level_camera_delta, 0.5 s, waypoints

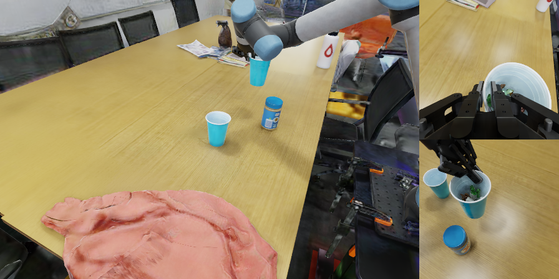R 180 342 1030, 26 71 65, 97 -18 -18, 11. Camera 628, 3 59 80, 100 -4 0

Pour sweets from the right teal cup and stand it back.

R500493500501500501489
